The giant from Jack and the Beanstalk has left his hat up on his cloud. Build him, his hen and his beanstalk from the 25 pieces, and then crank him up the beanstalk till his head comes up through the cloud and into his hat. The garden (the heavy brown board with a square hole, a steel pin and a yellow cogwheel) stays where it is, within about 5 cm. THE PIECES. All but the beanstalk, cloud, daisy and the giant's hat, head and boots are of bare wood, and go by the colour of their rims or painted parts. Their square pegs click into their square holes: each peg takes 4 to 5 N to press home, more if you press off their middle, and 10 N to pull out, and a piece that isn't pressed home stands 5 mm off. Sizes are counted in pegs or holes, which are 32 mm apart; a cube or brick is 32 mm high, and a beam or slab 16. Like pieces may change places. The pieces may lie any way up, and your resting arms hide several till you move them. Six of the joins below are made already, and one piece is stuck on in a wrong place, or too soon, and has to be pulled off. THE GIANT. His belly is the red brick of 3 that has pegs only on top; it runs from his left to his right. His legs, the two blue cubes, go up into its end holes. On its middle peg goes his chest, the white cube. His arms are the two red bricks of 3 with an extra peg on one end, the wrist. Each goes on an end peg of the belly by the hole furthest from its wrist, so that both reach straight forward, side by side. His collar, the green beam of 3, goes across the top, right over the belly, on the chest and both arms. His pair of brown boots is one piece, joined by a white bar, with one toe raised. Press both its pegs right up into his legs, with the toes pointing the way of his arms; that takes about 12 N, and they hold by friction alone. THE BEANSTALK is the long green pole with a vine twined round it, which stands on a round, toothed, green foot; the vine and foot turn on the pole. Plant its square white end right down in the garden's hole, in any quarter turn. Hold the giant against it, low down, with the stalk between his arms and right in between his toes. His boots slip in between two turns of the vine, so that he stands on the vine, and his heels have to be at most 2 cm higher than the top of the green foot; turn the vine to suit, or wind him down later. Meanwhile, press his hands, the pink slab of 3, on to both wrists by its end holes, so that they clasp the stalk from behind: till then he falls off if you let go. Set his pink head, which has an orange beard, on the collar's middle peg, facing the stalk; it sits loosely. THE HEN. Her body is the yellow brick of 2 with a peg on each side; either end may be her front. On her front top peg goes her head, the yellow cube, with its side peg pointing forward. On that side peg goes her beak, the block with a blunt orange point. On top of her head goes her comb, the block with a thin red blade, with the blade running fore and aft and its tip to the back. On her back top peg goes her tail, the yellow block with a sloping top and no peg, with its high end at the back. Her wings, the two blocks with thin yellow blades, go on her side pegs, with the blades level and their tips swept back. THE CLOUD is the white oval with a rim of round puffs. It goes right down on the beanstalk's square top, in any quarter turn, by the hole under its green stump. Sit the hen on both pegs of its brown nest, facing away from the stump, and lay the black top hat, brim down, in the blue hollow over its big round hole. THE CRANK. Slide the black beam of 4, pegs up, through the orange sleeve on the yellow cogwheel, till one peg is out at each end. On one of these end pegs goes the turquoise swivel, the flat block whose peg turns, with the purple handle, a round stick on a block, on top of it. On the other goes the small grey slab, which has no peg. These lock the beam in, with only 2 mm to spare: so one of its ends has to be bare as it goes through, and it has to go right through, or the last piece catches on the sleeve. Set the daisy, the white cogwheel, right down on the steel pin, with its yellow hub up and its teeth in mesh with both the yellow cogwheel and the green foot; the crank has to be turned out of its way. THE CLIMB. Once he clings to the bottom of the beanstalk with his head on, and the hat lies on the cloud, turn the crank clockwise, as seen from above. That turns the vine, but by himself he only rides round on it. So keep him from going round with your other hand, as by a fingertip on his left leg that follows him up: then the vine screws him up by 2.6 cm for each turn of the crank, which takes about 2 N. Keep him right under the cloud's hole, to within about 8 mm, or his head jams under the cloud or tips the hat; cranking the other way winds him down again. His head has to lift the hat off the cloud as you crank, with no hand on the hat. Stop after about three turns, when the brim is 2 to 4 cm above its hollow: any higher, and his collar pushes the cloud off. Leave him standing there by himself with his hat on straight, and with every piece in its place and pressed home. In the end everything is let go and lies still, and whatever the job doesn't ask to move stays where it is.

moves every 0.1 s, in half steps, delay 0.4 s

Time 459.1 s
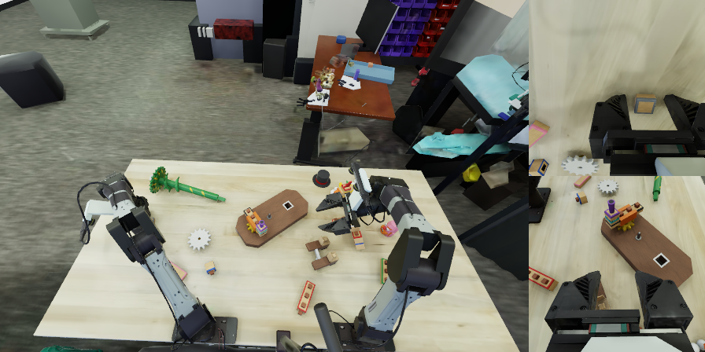C551 R550677343413549504504499600058 L380717357499600499475501597061

L521486506503504497500
L521486506503504497500
L519486505
L515486504
L508486502
L501486498
L499486498
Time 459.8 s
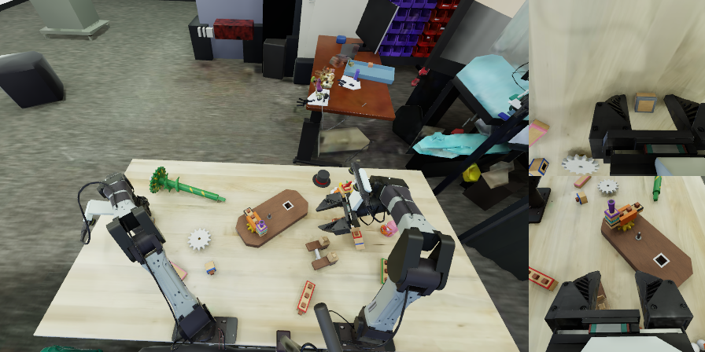C551 R550677343413549504504499600058 L382717357500600499476501597061

L499486496
L499486496
L497486497
L497486497
